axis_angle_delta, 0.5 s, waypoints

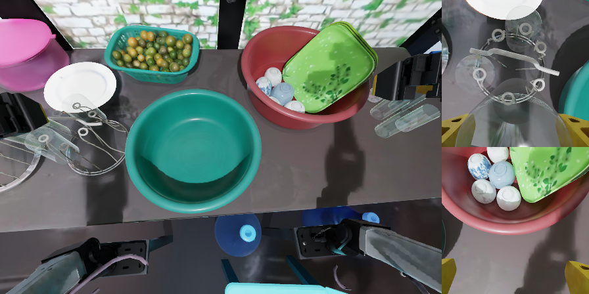R 282 -339 316, 55 6 -83, 2 -100 -6, 85. L 257 370 274, 49 6 -87, 27 -96 9, 62. Camera 65 29 570, 39 -7 -92, -7 -100 4

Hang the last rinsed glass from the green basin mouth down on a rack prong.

right position: -0.2 -1.8 -0.7; rotation: -0.70 0.71 -0.04 5.9; gripper: 8.5
left position: -0.1 0.3 -1.7; rotation: 0.29 0.95 -0.08 2.6; gripper: 4.7
